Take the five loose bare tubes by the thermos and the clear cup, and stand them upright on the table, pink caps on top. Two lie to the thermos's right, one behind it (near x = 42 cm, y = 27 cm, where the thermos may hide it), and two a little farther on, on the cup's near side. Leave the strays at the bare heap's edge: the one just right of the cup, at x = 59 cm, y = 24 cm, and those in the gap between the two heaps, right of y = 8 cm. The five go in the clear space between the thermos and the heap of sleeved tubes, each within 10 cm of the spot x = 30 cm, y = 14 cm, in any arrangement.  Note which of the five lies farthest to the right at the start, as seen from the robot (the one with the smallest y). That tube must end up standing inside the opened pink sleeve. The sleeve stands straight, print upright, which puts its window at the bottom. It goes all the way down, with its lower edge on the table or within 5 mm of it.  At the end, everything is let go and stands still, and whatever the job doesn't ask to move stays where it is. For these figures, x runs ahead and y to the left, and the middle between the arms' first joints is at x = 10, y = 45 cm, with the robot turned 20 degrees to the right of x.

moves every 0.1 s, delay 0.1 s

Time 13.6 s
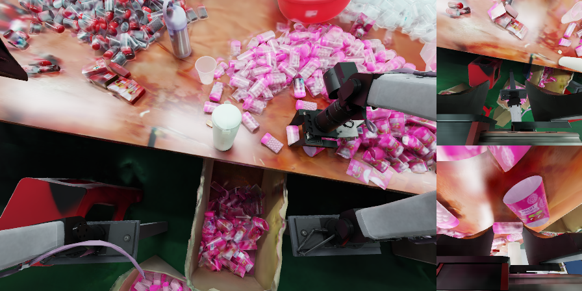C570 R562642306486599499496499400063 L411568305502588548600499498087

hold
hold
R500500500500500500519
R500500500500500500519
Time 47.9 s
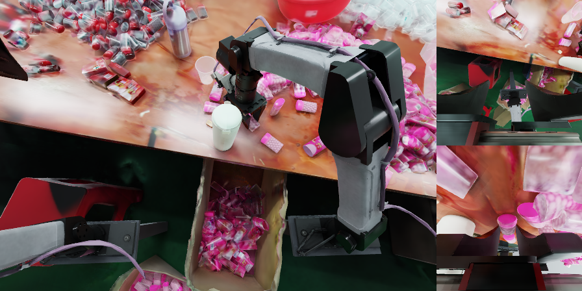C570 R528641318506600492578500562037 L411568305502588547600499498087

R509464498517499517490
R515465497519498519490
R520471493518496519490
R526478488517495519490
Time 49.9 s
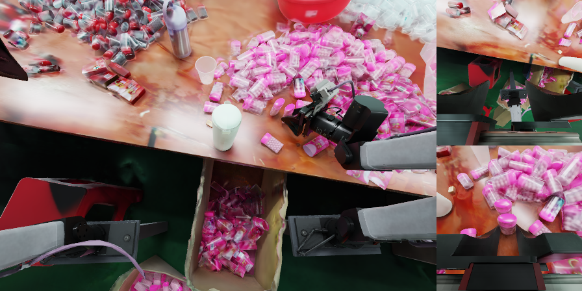C570 R556634324439534572577503564037 L411568305502588547600499498087

R502507493505499507490
R501507493503499505490
R499505494503498503490
R500502495503499502490
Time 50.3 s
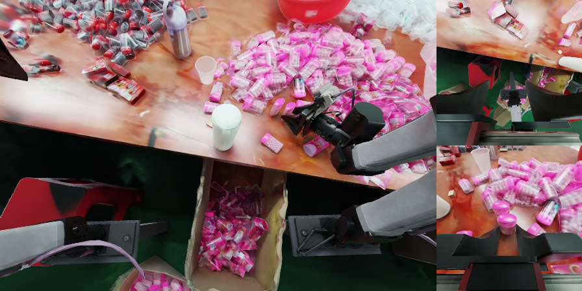C570 R556634326438524574577500564037 L411568305502588547600499498087

R500502493
R501502491
R501502491
R501502491
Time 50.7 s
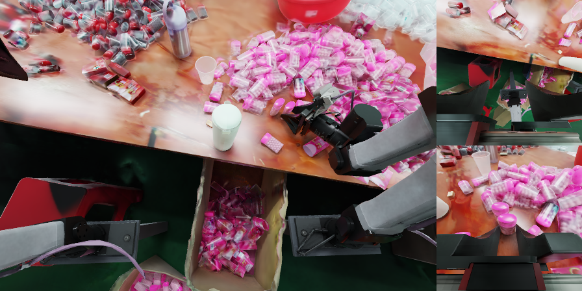C570 R556634327437521575577498564037 L411568305502588547600499498087

R501502491
R501502492
R500502494
R500502496
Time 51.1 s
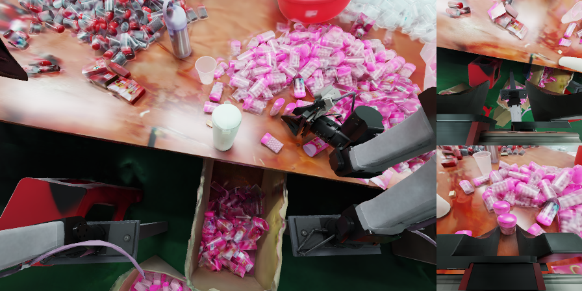C570 R556634326437521575576499564037 L411568305502588547600499498087

R499502497
R499502497
R499502497
R499501498
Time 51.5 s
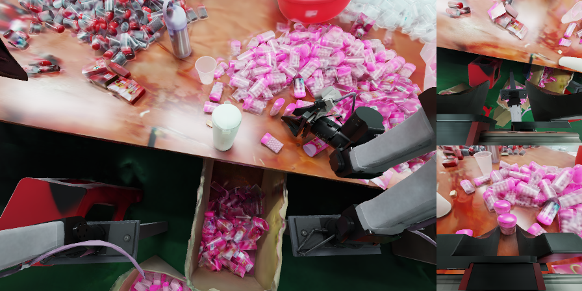C570 R556634325437521575576499565037 L411568305502588547600499498087

R500501498
R500501498
R499501499
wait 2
R500501500499499500523
R500500500499499500523
R500496502502500500516
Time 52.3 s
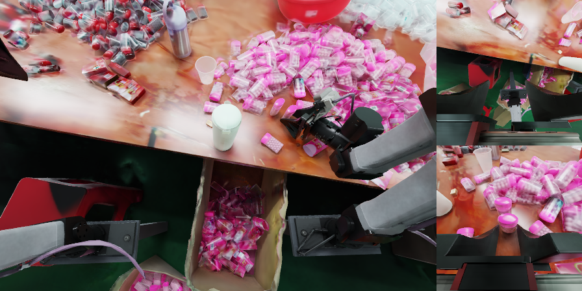C570 R556637323437524573576502565050 L411568305502588547600499498087

R501491507505500499500
R501492507505500499500
R501494506503500499500
R502489507505501499500
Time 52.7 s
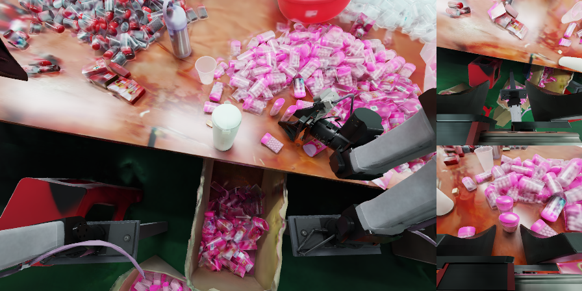C570 R556636323436524573576502565058 L411568305502588547600499498087

R503483508506501498500
R503467514506504497500
R504455518506507495500
R506448521505514494500
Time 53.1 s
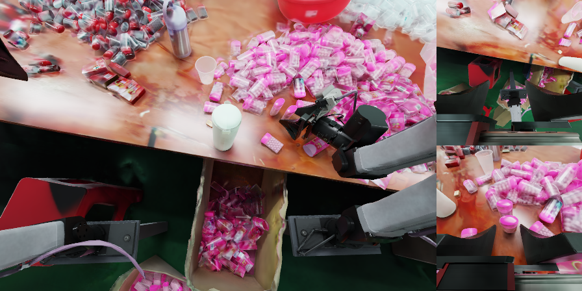C570 R556632324437524574577502564058 L411568305502588547600499498087

R508451520501519494500
R504458518496523495500
R502461519495526496500
R496464521495527497500
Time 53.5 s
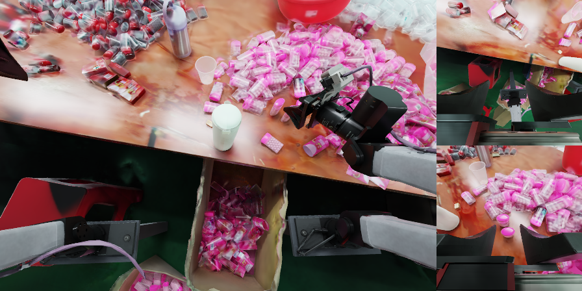C570 R555620326449532580584501554058 L411568305502588547600499498087

R494468523494528497500
R487480526492529498500
R482489528491530498500
R476498527491528499500
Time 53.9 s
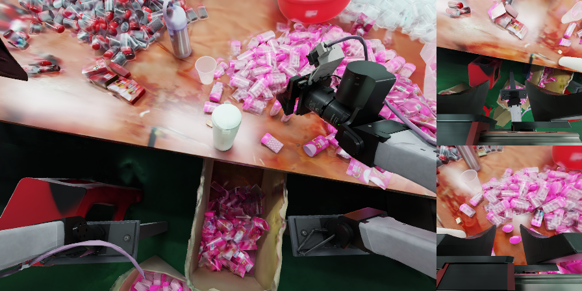C570 R548613331467543584593502536058 L411568305502588547600499498087

R475503523492525499500
R477499520496521500500
R474498519497519500500
R470500518497518500500
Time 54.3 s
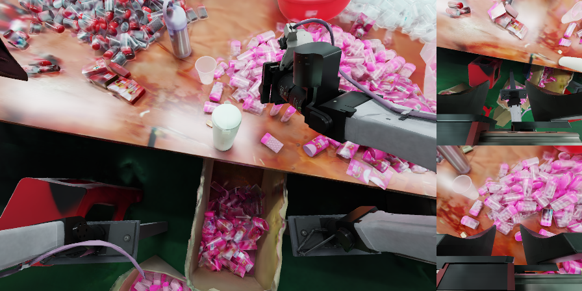C570 R537615337483553583598503519058 L411568305502588547600499498087

R474500515498515500500
R473501514498515501500
R470502514497516501500
R474501512499513501500
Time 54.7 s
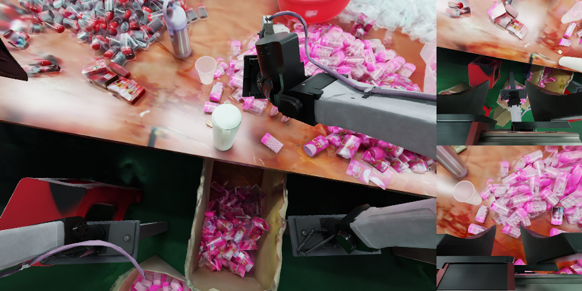C570 R527616341493559581600503507058 L411568305502588547600499498087

R473502511499513501500
R471503511498514501500
R464505512498514501500
R463507510498514502500
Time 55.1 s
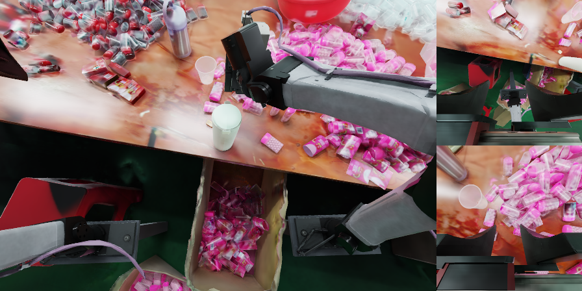C570 R518618343501564577600503497058 L411568305502588547600499498087

R468507510498515502500
R470507510499515502500
R473508509499515501500
R476509507499514501500
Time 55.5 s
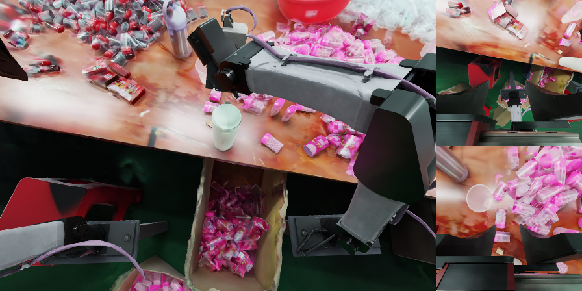C570 R507621345509569571599502485058 L411568305502588547600499498087

R484506506501510500500
R487507506502509499500
R490508505501507497500
R490508504501506497500
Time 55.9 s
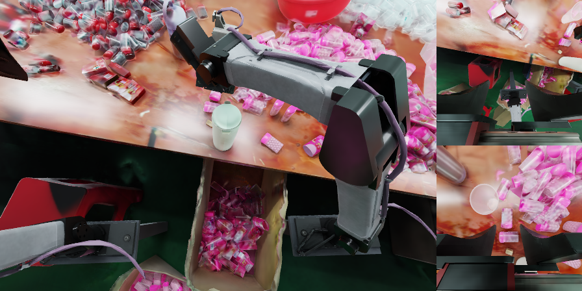C570 R502624346515572568597502476058 L411568305502588547600499498087

R493510502501504497500
R496510503502503497500
R497510503502502496500
R499511503502502496500
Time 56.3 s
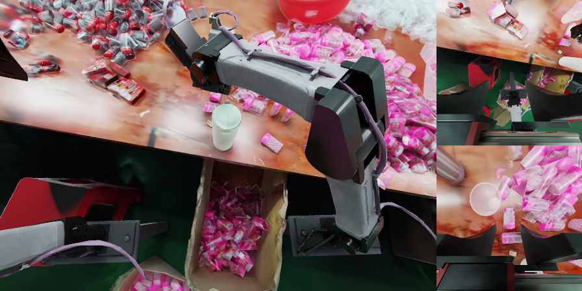C570 R500626347517573566596502473058 L411568305502588547600499498087

R500511502502502496500
R501511502502502497500
R501510502502501497500
R502510501501501496500
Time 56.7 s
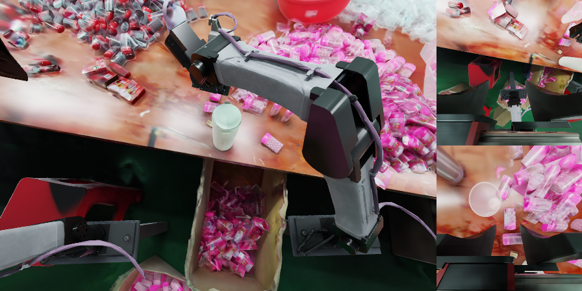C570 R500627347517573566596503473058 L411568305502588547600499498087

R504511500501501495500
R504512499500501495500
R504512499500501495500
R504512499500501495500
R504510499500501495500
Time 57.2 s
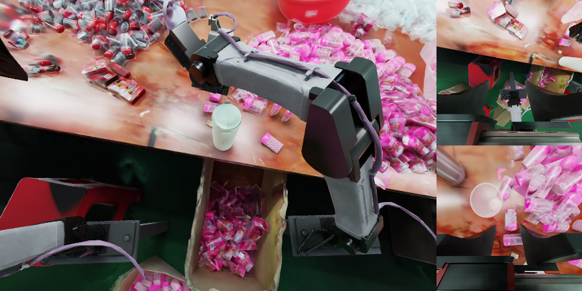C570 R500628348517573567596503473058 L411568305502588547600499498087

R503506499501501497500
R501502499
hold
hold
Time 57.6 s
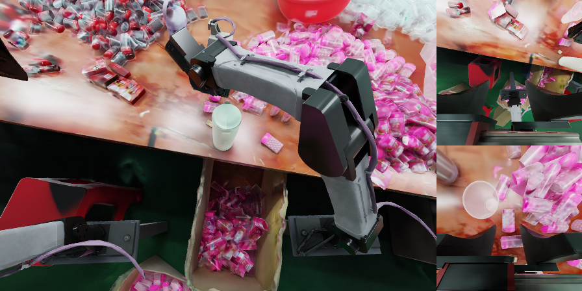C570 R501630348520572567596499472058 L411568305502588547600499498087

hold
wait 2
R498501500498500502494
R497502501496500504494
R500506503494501505500
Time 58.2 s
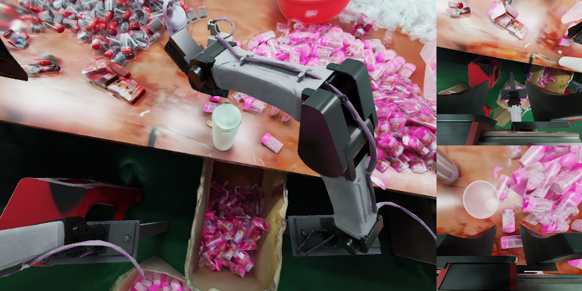C570 R501630347520572567596499471055 L411568305502588547600499498087

R503509505492502505500
R502505506494502505500
R501504508495502505500
R498504506496501504500
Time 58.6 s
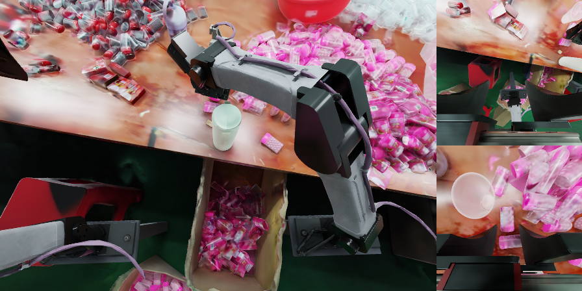C570 R502634346520576562596498471053 L411568305502588547600499498087

R497504505496500504500
R498505504497500503500
R499504505497501502500
R500502506498501502500
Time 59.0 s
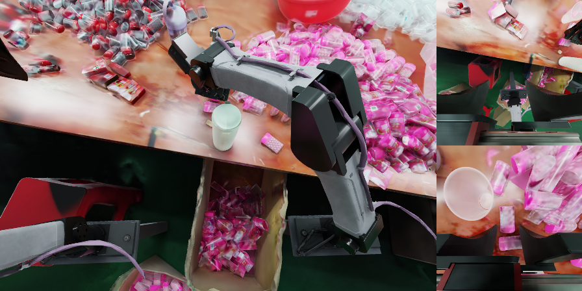C570 R501637346520578559596498471053 L411568305502588547600499498087

R499503505499501503500
R500502505499500503500
R500501504
R502502503
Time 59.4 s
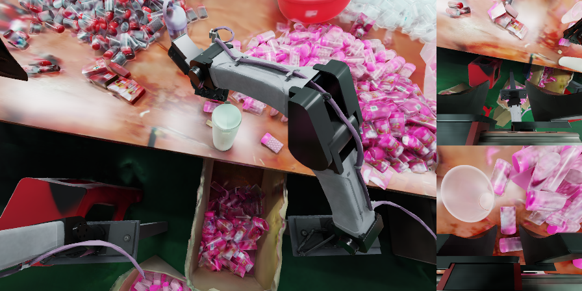C570 R501638347520578559596498470053 L411568305502588547600499498087

R502502502
R502502502
R502502502
R502502502
R503502503
R502501502
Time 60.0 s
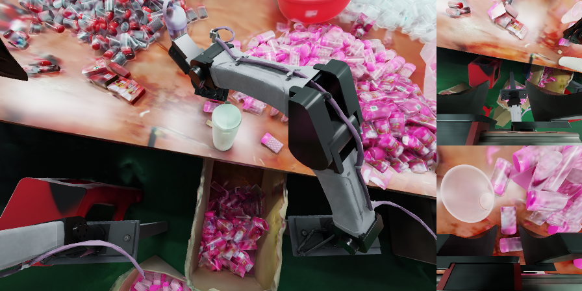C570 R501638347519579559596499470053 L411568305502588547600499498087

hold
hold
hold
hold
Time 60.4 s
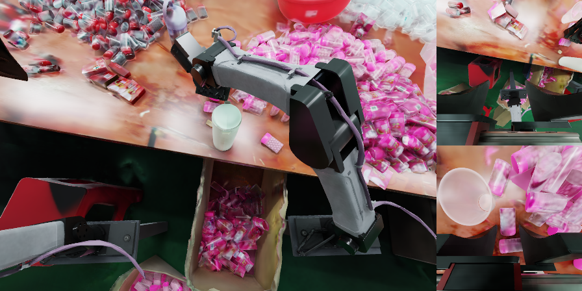C570 R501638347518579558595500470053 L411568305502588547600499498087

hold
R500500500500500499474
R500500500500500500474
R500499501501500500486
R500499500501500500492
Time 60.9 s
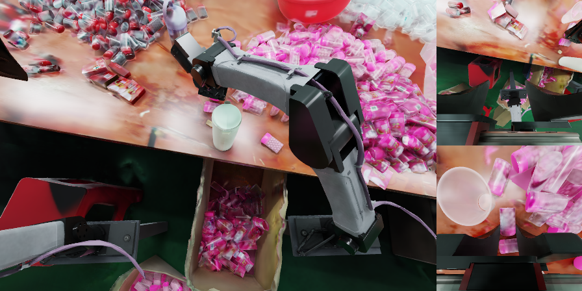C570 R501639347519579558595500470036 L411568305502588547600499498087

R500499500500500500492
R500499500500500500492
R499491502501500500490
R497482503502500501490
R500465502502497501490
R501449501502494501490
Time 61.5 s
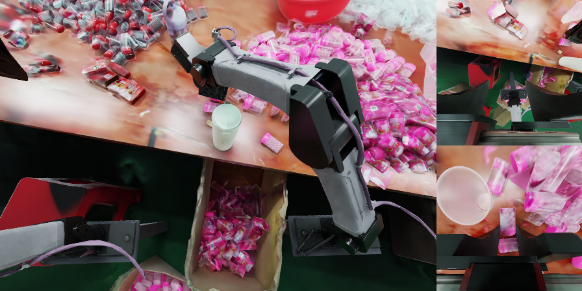C570 R502638347519580557595498470036 L411568305502588547600499498087

R508442496500487501490
R512433494501481505490
R523431491503476507490
R531440488503473508490
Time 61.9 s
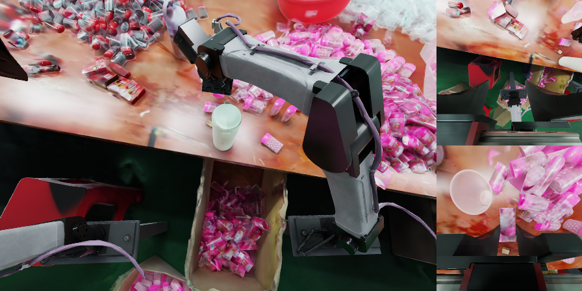C570 R505628345513581557598497482036 L411568305502588547600499498087

R536461481501472505490
R536479477501471504490
R524489479500477502490
R521495475500477501490
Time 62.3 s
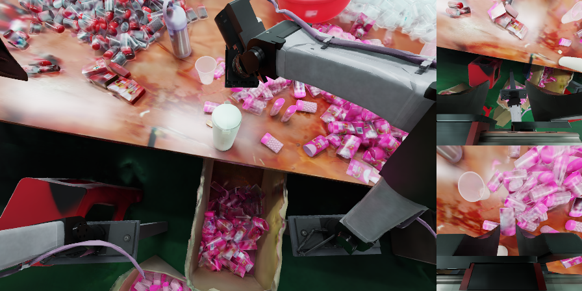C570 R517619340494580559600504504036 L411568305502588547600499498087

R519498474502477502490
R515495479502482502490
R511495479503483502490
R508499476504482502490
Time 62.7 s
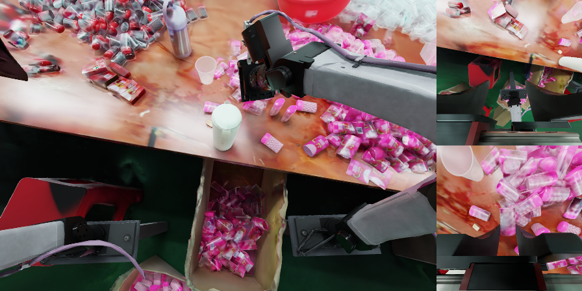C570 R524622333485581557598503522036 L411568305502588547600499498087

R510505470503480500490
R508506471503479499490
R504507476504480499490
R502509479504480499490
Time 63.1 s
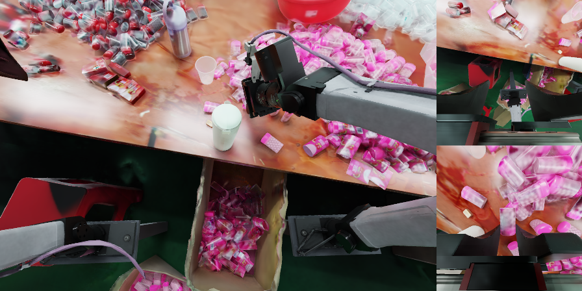C570 R528628325477581554592501538036 L411568305502588547600499498087

R501509484504484500490
R500508487503487500490
R499501492503491501490
R498500495502494502490
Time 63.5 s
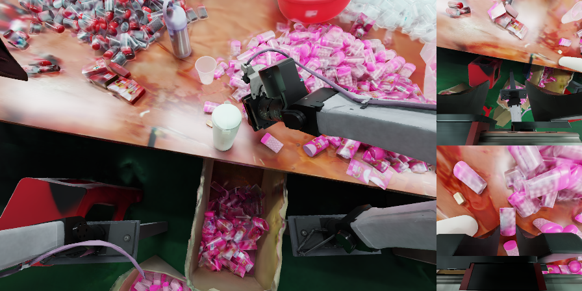C570 R529635319472581551586498550036 L411568305502588547600499498087

R497500496501496503490
R497502496500497503490
R498503495500497502490
R498504495500497502490
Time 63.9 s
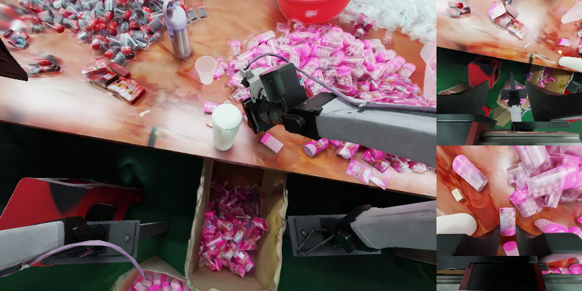C570 R529636319470580551585498552036 L411568305502588547600499498087

R498506495499497501490
R497507495499497501490
R497506497
R497504497500498502490
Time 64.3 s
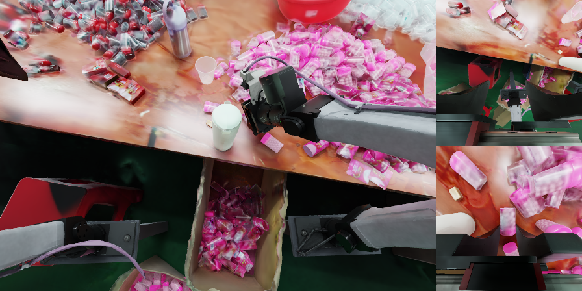C570 R529638319470580551585498553036 L411568305502588547600499498087

R496502497500498503490
R497501497
R497500496
R497500496
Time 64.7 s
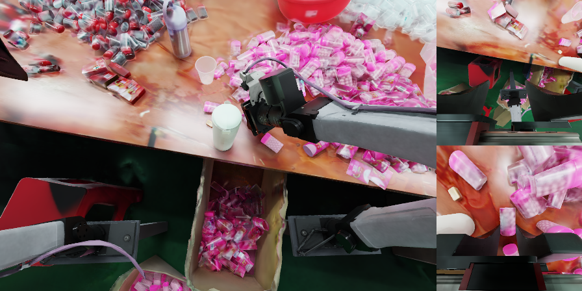C570 R529639319469580552585498553036 L411568305502588547600499498087

R498500497
R498500497
R499500497
R499500497
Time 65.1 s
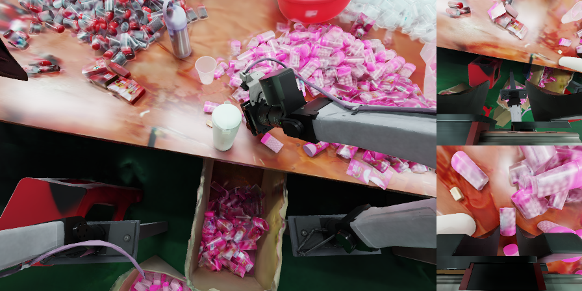C570 R528639319468580551584499554036 L411568305502588547600499498087

R500500497
R500500498
R500500498
R500500498
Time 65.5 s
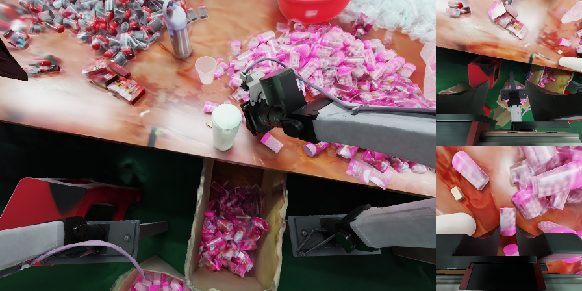C570 R528639318467579551584500554036 L411568305502588547600499498087

hold
hold
hold
hold
R501500500500501499524
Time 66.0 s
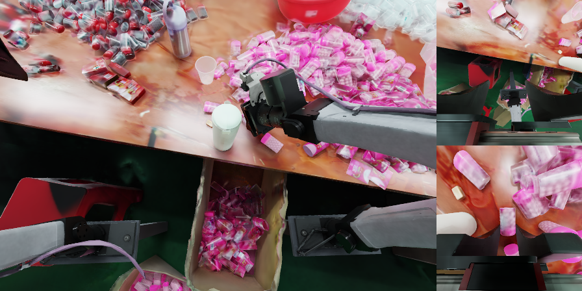C570 R528639318467579551584500555036 L411568305502588547600499498087

R501500500500501499524
R500498501501501500516
R498496504
R498496504
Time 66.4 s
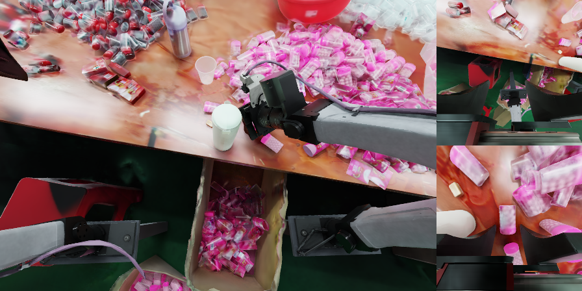C570 R529640317467581550584500555059 L411568305502588547600499498087

R498496504
R498490505
R498484505503501501500
R500483503507502504500
R501484503511503506500
R503493499515503509500
R504503494515503509500
